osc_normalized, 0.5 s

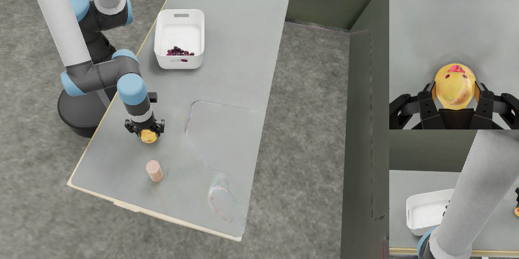R 509 -135 29, 1 0 -100, 75 66 1, 54. Camera 919 -331 885, -31 34 -89, 74 67 0

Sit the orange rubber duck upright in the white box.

[-0.038, 0.078, 0.268, 0.006, 0.002, -0.033, 0.66]
